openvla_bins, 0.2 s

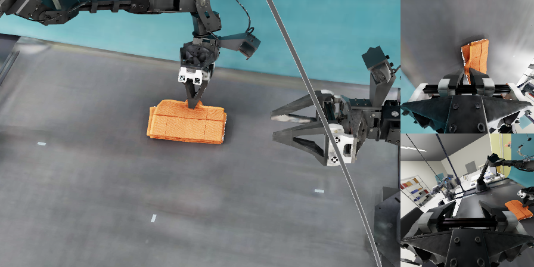R 123 -11 1016, -100 -3 5, 6 -44 90, 66. L -13 -70 1409, -8 91 40, -19 38 -91, 8. Camera 1027, 0 -68 -74

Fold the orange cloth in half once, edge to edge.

128 128 128 128 128 128 255 128 129 130 128 128 127 80
